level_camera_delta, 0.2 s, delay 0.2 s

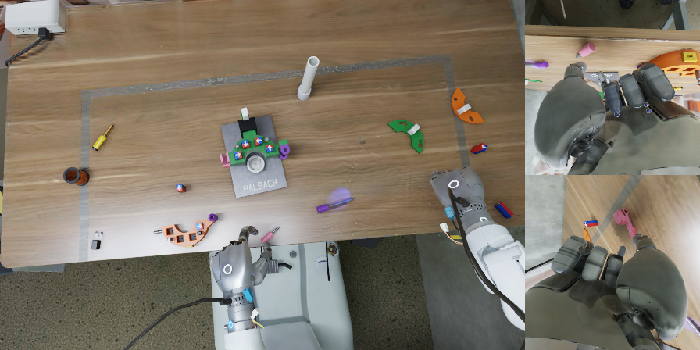R 456 827 92, 53 84 8, 8 5 -100, 23, tips -53 -145 234, -52 -174 233, -27 -142 136, -6 -143 132, 16 -145 128. L -6 834 -27, 36 86 37, -68 -3 73, 28, tips -48 150 226, -47 186 227, -21 153 128, -1 156 123, 20 157 118. Camera 888, 0 99 16, 100 0 0

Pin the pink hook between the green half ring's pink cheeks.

R500500500500500500502t500500500i500501500 L507517496500500500503i500500500
